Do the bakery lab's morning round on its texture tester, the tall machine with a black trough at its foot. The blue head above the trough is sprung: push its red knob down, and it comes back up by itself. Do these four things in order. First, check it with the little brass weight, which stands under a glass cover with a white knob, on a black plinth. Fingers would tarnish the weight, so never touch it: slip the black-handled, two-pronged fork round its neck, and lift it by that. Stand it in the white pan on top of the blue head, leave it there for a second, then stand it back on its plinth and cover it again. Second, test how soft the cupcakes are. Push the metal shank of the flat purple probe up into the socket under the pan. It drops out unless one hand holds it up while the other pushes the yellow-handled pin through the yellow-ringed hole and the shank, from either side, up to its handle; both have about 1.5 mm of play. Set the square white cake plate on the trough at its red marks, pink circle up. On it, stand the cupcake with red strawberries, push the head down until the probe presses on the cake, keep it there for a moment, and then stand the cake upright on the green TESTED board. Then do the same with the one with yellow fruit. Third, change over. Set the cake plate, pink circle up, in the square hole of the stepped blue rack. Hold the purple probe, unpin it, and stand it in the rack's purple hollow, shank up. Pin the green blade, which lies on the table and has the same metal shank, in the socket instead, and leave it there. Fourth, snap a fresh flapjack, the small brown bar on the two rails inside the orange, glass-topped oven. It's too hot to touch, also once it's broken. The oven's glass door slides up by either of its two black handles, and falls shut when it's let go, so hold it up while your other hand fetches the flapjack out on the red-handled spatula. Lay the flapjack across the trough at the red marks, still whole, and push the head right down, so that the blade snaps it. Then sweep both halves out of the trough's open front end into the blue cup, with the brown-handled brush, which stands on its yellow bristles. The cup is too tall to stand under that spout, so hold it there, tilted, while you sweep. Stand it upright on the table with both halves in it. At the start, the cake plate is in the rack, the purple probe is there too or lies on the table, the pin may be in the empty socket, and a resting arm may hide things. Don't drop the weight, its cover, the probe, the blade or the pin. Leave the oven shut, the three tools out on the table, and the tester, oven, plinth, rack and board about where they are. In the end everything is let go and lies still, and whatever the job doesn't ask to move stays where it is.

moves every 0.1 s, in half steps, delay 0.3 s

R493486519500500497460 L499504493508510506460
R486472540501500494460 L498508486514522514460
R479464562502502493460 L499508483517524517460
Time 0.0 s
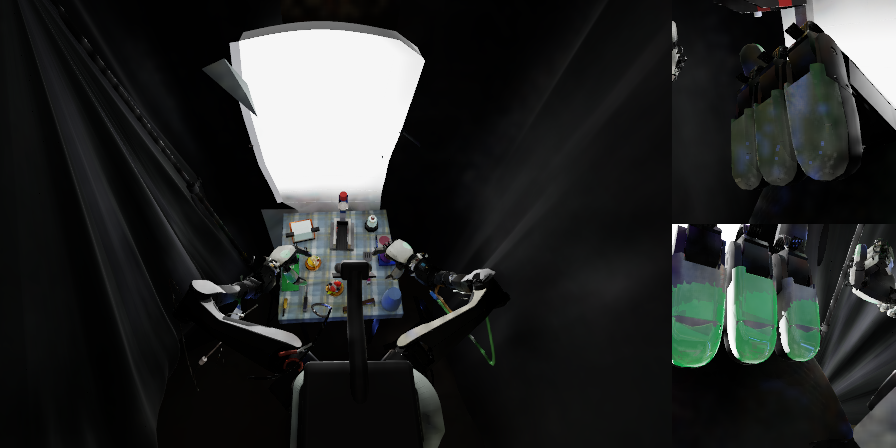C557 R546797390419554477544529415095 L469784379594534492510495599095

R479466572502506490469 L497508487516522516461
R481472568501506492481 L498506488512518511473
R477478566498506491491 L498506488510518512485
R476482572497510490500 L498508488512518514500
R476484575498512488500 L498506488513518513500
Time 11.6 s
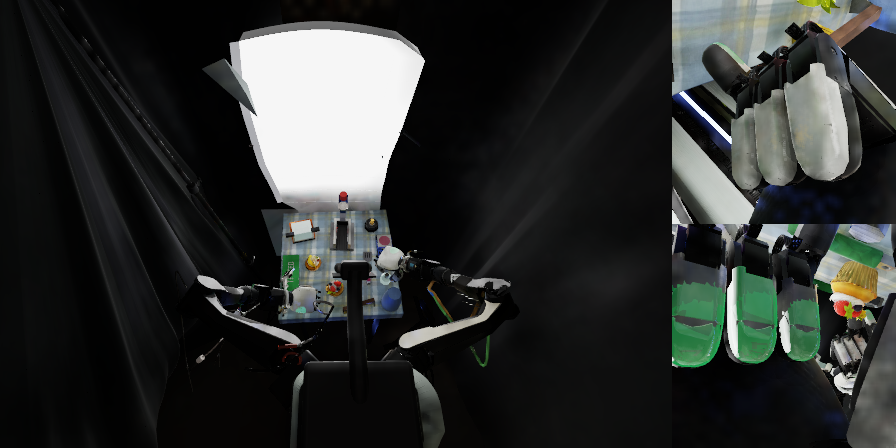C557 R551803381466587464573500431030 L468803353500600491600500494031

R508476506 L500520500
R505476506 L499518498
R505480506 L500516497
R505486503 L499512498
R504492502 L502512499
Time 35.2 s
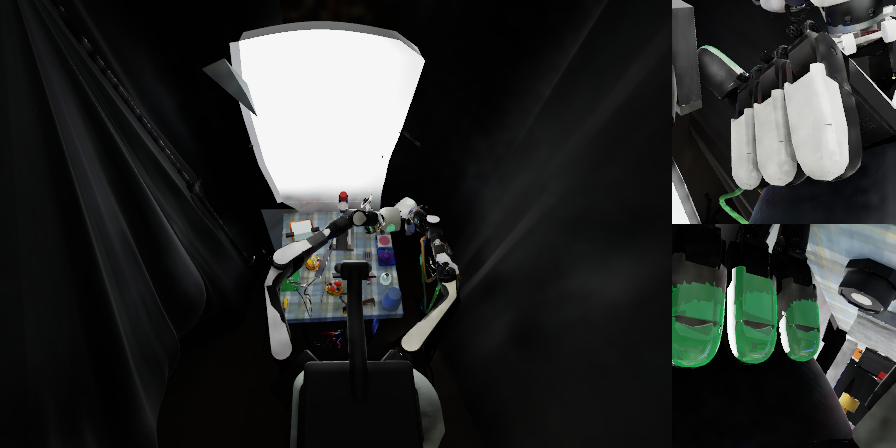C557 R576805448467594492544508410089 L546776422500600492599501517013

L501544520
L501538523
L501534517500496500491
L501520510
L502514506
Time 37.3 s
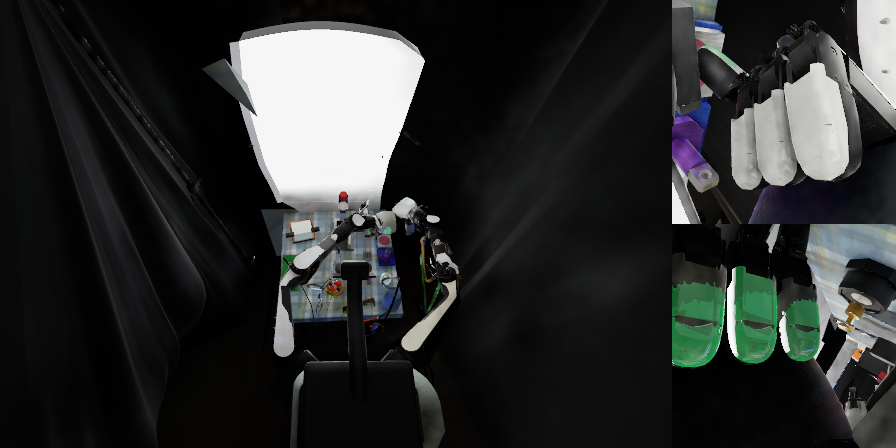C557 R576805448467594492544508410090 L545796433501600494598500522013

L499508498
L501502492
L500502484
L503502479
L503502482
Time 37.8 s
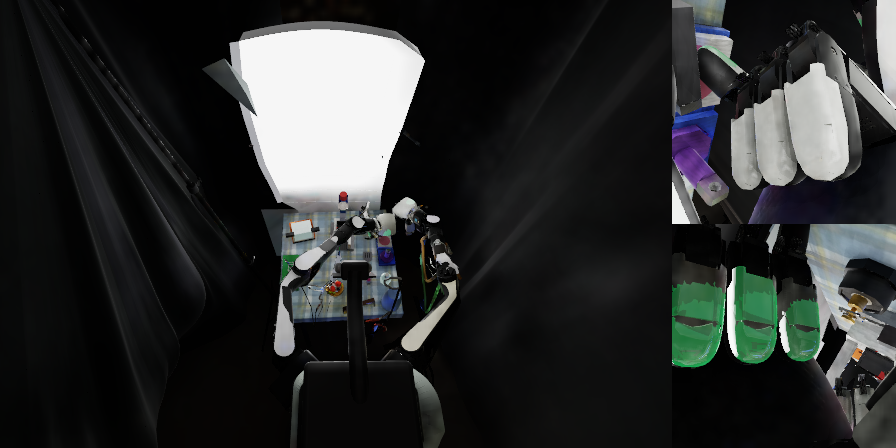C557 R576805448467594492544508410090 L546800432501600494597500522013

L503502485
L500502487
L500502484
L500502484
L501502489
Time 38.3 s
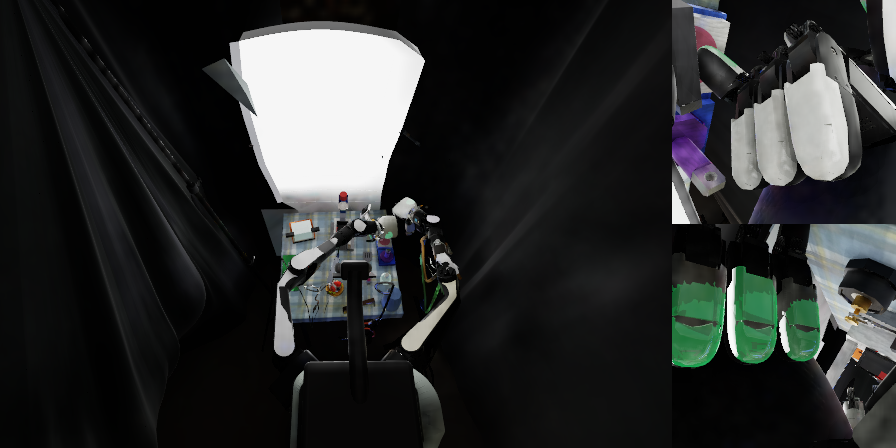C557 R576805448467594492544508410090 L547799428501600494598500522013

L499502496
hold
hold
hold
hold
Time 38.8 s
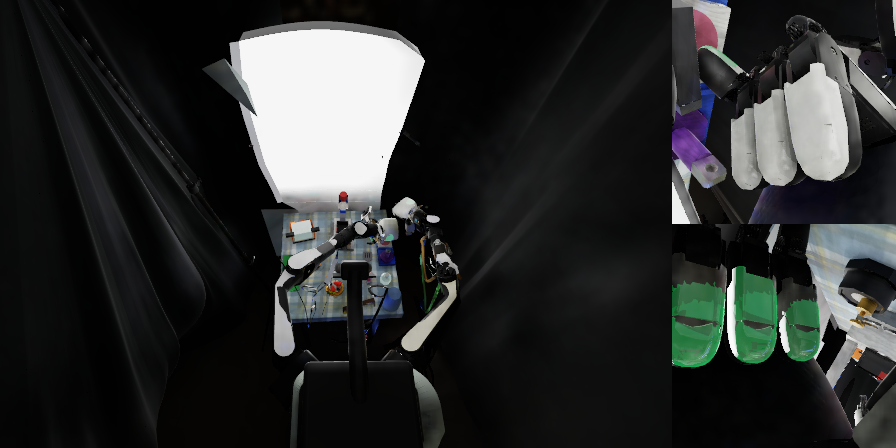C557 R576805448467594492544508410090 L547799426501600494598500522013

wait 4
L501502504
L501506507
L498502517
L497498521
L497492518
L499486514
L502480514
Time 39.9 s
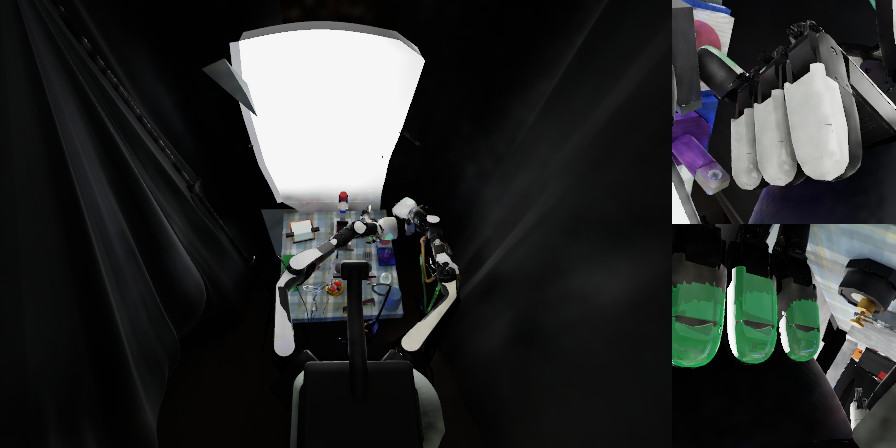C557 R576805448467594492544508410090 L547800428501600494598500522013

L501478517
L499490514
L499502511
L502504506
L503508503
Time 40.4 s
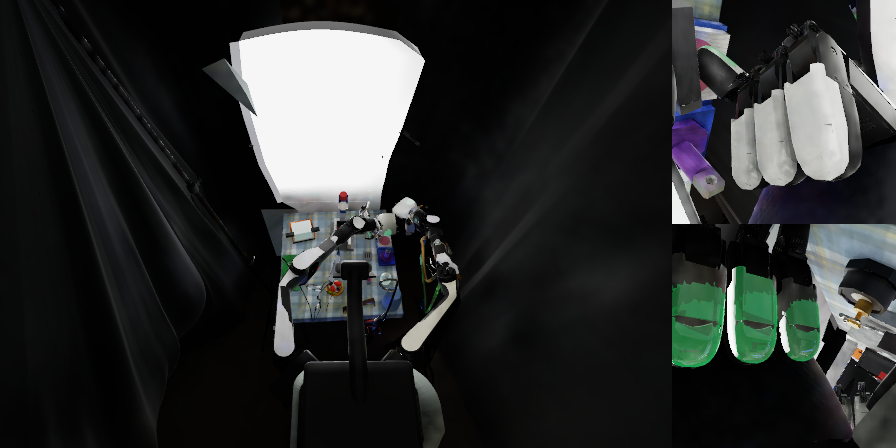C557 R576805448467594492544508410090 L545798432501600494597501522013

L503512500
L503512500
L503508500
hold
hold
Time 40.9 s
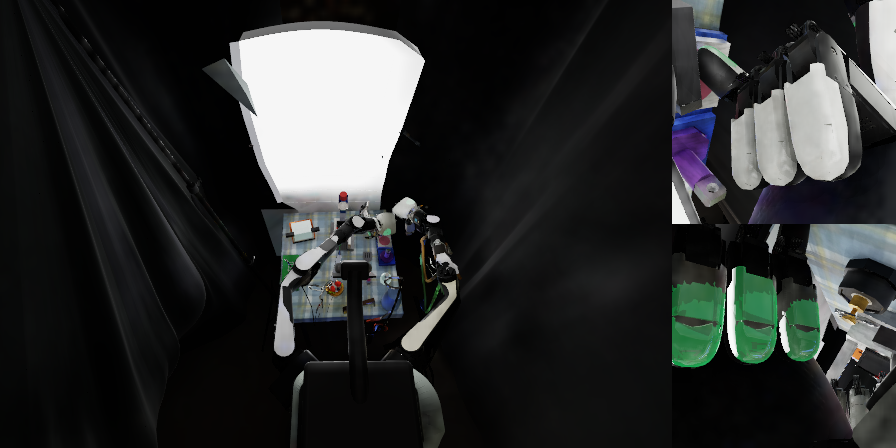C557 R576805448467594492544508410090 L545799433501600494598500522013

hold
hold
L501502494
L499504490
L503504482
L505502478
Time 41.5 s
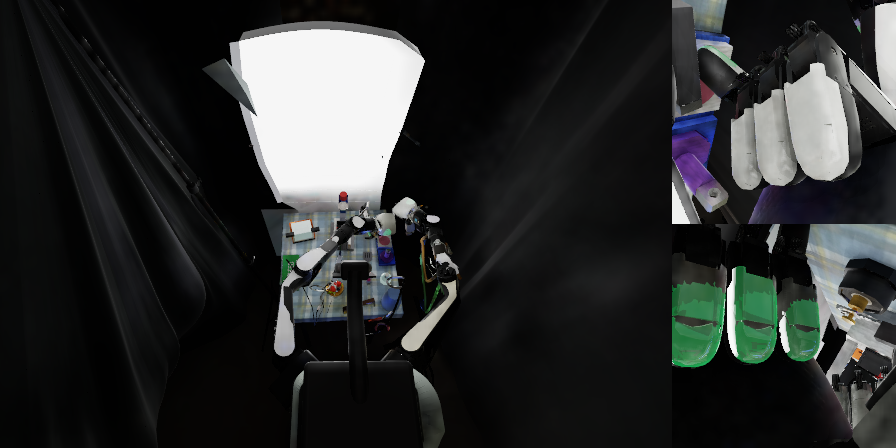C557 R576805448467594492544508410090 L546800433501600494597500523013

L505500478
L505500481
L502500483
L501502486
L501500486
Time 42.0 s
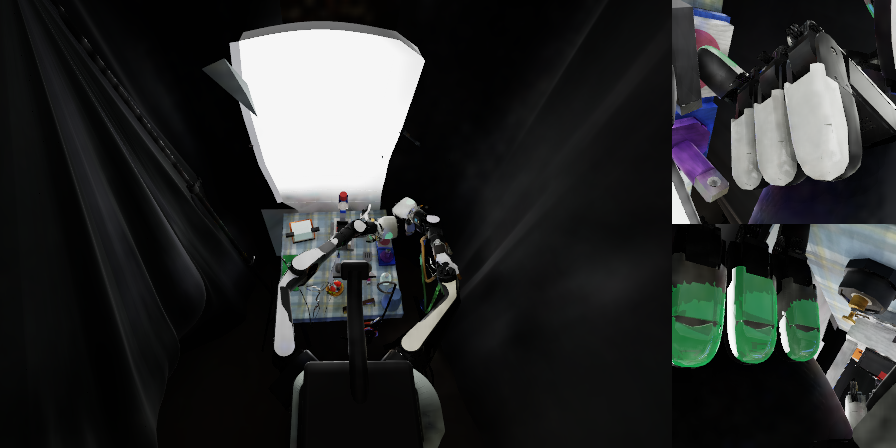C557 R576805448467594492544508410090 L547801428501600494598500522013

L501500486
L501500489
L501500494
hold
hold
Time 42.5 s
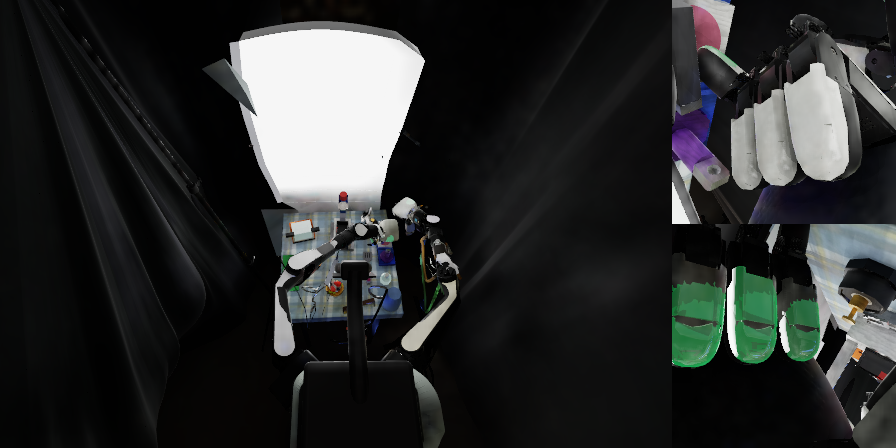C557 R576805448467594492544508410090 L548801425501600494598500522013

hold
R515498477500496500460 L502484490
R530494454500492500460 L509468480
R543488436499488498460 L508452501513504503491
R555480431500488497473 L505442527525506502491
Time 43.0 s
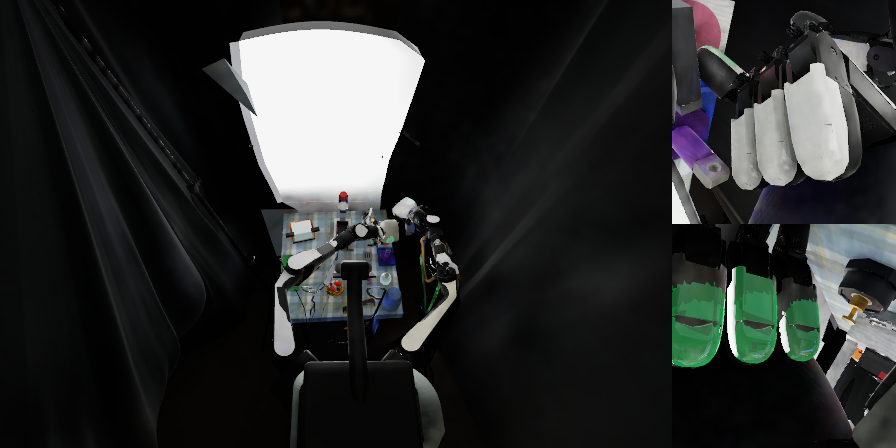C557 R576806448467594492544508411086 L548801424501600493597500523013

R551478436500488497484 L498448538525504502491
R546478433500488500494 L488452541524502504491
R540478430502486499500 L487452544524504504491
R538480427499484498500 L489450543525504502491
R538478427499484498500 L490448537525504502491
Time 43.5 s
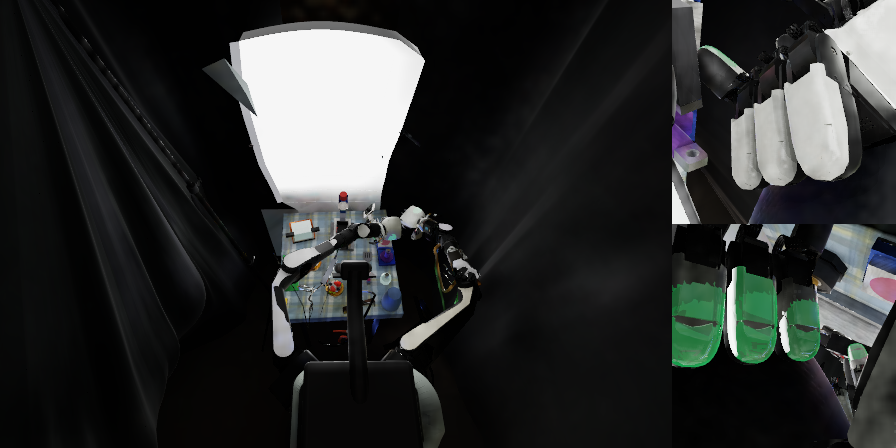C557 R583804434469594488554508416040 L548791427499600506598500520013

R535476426500482497500 L488446533525504502491
R531476428500482497500 L489446530525504502491
R524476425500480497500 L491446520524506501491
R520474424500478497500 L490444513524510501491
R515474425499478498500 L491446511523510502491
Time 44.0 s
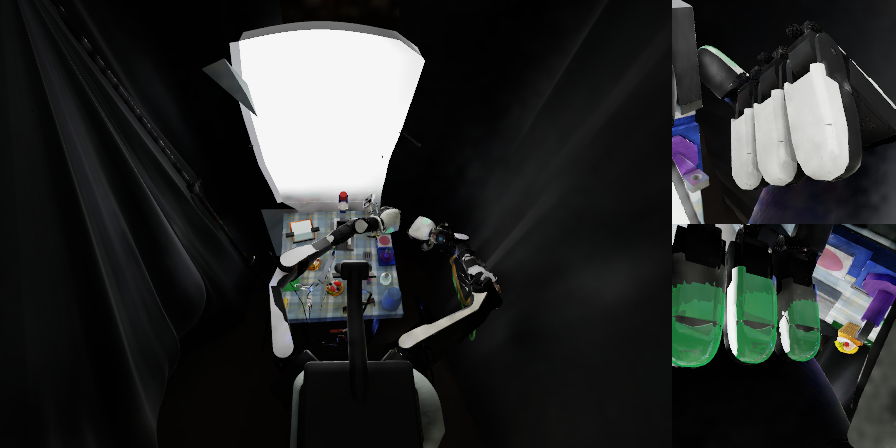C557 R590800416473595484567507426039 L546779437496595530599500515013

R505474425500474497500 L488444495522512498491
R500472425500472497500 L488440479525516495491
R494476437499476498500 L488452473516514494491
R488478448499478498500 L483464457509514492491
R482480453500478497500 L481468443508518491491
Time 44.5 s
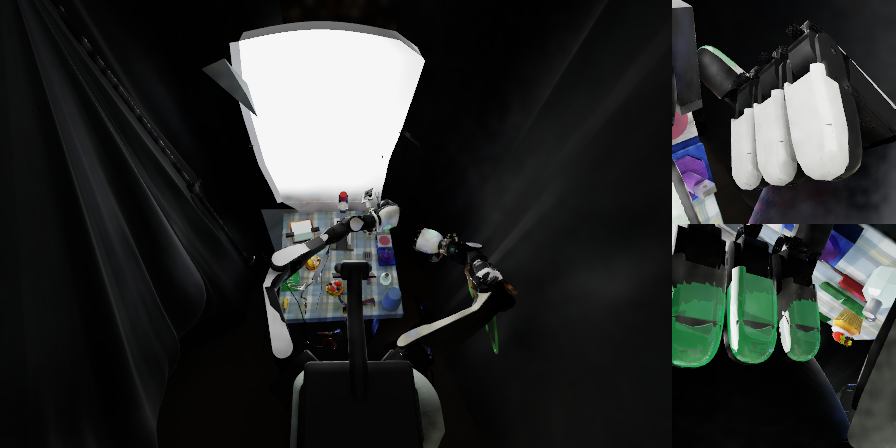C557 R592795401478596480580506440039 L545767438499588548600498505013

R475480451500474497500 L478470433507518489491
R467482457500476497500 L474480428501516489491
R461482465502476499500 L471486425495514488491
R456482469502476499500 L471488425493512488491
R472488479502484499500 L477494451495508494491
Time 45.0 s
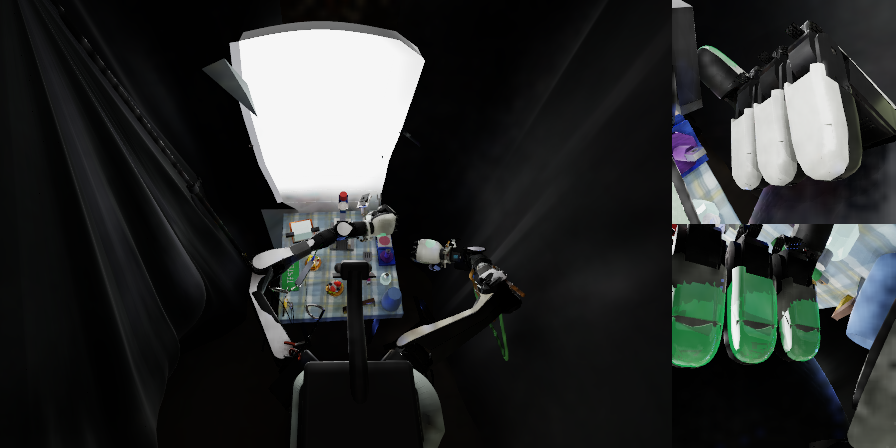C557 R588792388485596476591503458039 L542758426513582556599491490013

R466490487503486500500 L476496452494506492491
R454492486502484499500 L471494441491508489491
R440490485503478500500 L464494429488508486491
R455492490503484500500 L473498452492504491491
R451496497503484500500 L470498455488502492491
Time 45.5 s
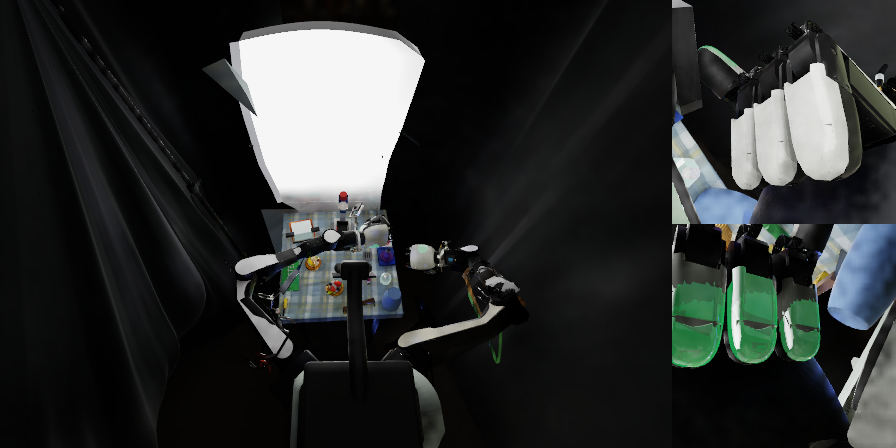C557 R580789382492596474597501474039 L537755410525583550597481482013

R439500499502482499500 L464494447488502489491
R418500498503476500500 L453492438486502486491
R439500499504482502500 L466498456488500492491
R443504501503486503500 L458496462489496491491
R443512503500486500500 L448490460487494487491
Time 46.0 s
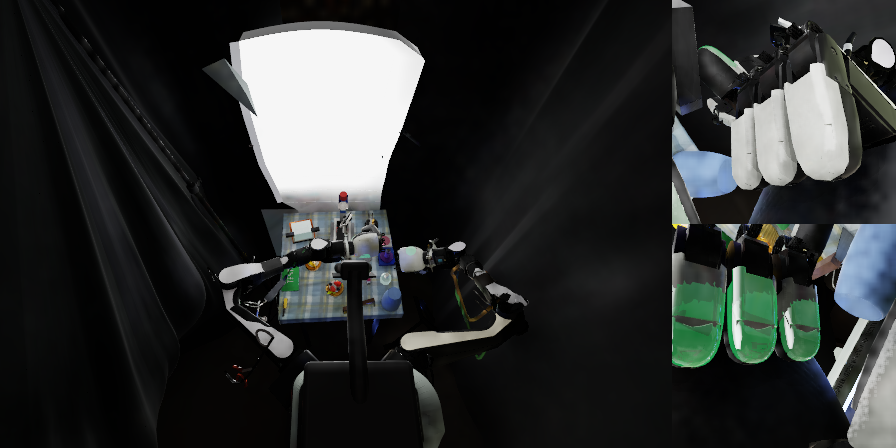C557 R569788381497596473599500487039 L531754398534583543594472480013

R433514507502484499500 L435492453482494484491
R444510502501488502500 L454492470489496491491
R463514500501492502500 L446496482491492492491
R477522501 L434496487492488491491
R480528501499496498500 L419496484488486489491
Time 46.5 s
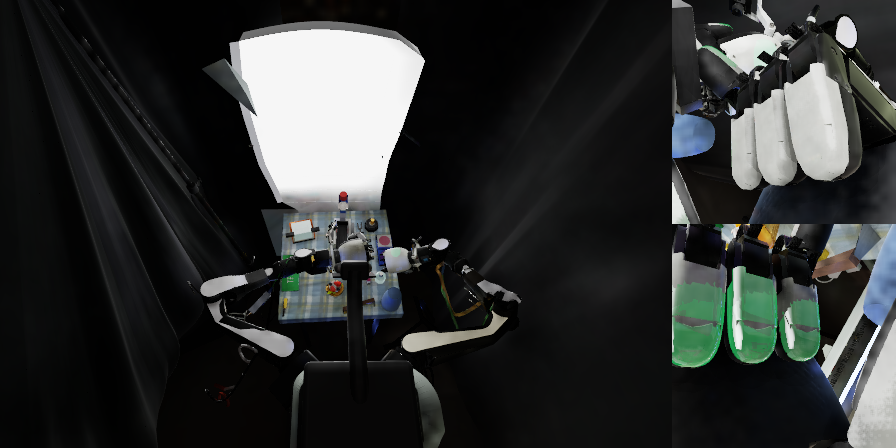C557 R556790381500597474600500499039 L521752388542584535591461486013

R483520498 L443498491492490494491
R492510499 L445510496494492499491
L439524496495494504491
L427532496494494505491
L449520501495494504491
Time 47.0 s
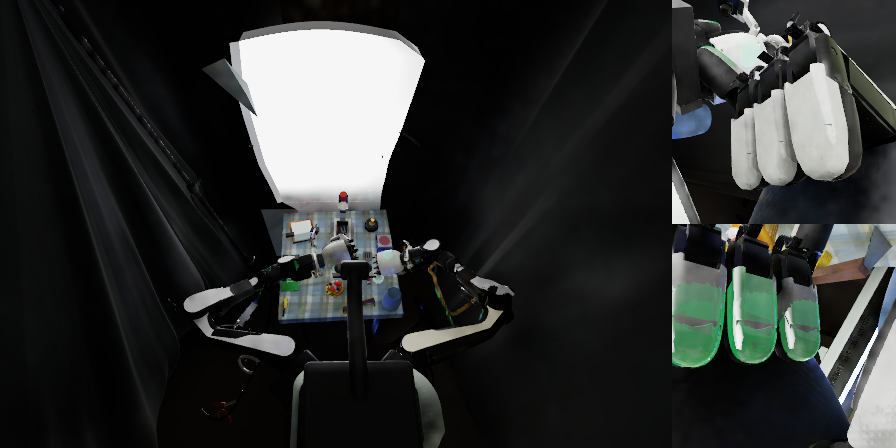C557 R551794381501597474600500503039 L507752385544584532589454496013

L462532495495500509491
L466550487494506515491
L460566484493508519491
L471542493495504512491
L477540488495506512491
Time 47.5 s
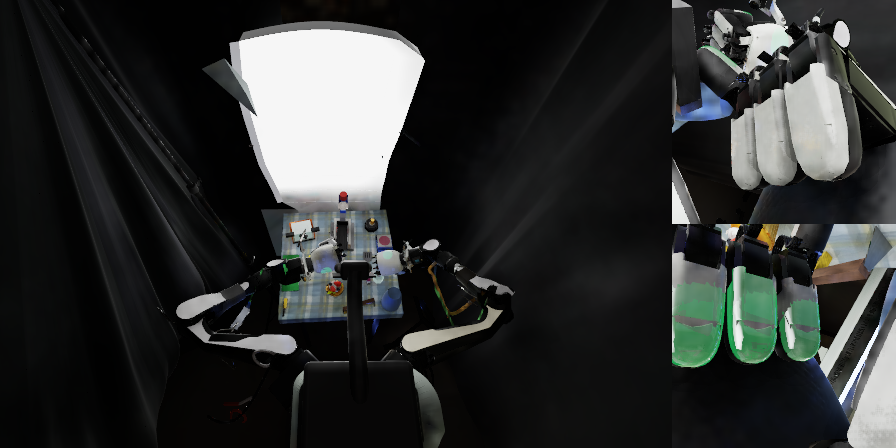C557 R551794381501597474600500503039 L496761382539588527592460498013

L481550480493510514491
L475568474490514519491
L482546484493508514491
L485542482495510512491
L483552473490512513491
